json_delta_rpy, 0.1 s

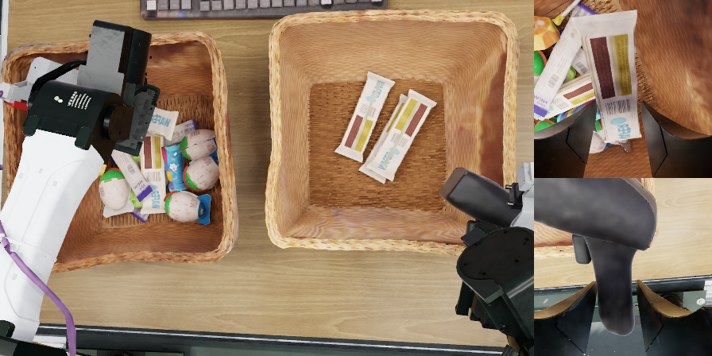R 205 -192 236, 40 -3 -92, -7 -100 0, 40. L 395 266 105, 20 38 -90, 94 -33 8, 45. Camera 286 -11 855, 3 11 -99, 2 -99 -11

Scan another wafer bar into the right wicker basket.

{"right": {"grip": 0.00}, "left": {"position": {"x": -0.3, "y": 0.4, "z": -0.3}, "grip": 0.50}}
